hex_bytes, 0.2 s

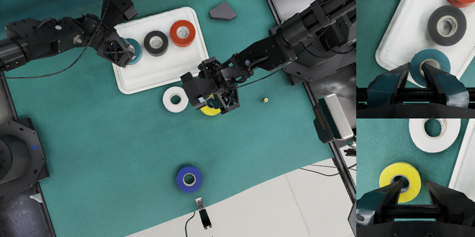R 89 701 136, -25 96 -13, -43 1 90, 44. L -156 647 269, 28 92 27, 69 0 -72, 22. Camera 719, 0 100 9, 100 0 0

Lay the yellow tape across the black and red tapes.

8048017F38008008005EB7FC8057FC800800800FFF
